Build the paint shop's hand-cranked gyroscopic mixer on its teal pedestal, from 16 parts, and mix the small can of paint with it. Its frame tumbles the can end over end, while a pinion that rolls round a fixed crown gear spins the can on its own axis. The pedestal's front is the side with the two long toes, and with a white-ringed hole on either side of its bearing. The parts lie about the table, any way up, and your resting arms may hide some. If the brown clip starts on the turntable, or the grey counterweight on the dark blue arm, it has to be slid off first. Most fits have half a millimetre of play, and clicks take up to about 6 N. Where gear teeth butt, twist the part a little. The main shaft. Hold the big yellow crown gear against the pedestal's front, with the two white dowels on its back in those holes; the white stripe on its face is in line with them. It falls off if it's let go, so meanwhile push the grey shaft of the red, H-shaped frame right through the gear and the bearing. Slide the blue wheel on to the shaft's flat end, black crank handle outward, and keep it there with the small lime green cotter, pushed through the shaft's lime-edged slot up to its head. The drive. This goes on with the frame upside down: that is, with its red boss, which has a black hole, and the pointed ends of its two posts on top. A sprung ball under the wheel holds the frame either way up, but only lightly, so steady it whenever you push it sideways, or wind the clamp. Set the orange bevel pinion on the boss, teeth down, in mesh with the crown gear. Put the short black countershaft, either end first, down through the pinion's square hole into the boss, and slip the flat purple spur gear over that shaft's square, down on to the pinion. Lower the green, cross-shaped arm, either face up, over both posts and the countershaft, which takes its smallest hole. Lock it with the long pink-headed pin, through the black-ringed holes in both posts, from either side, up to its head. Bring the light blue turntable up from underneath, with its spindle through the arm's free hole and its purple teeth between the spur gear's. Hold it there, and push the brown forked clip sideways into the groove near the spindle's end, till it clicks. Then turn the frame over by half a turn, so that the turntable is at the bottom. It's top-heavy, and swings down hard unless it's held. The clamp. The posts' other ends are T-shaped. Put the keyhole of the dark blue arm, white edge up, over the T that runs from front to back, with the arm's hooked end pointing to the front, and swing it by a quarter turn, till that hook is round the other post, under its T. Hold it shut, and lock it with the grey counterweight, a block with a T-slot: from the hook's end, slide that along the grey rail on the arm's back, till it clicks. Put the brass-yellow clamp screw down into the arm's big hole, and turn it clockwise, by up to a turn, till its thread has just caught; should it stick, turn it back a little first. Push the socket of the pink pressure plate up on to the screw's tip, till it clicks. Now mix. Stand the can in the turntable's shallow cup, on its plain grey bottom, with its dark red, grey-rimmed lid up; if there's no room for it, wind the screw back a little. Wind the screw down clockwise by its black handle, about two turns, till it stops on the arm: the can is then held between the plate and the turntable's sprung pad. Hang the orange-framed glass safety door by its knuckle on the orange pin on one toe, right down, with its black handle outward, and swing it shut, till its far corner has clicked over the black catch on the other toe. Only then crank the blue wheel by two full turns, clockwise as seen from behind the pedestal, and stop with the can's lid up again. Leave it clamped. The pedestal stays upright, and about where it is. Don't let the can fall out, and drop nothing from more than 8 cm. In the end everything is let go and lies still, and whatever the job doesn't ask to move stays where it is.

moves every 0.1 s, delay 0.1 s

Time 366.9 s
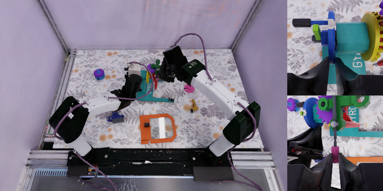C560 R516680384468572562588546491012 L487707396510537592599501489009

R498502511
R498502509
R499502506
R499502503
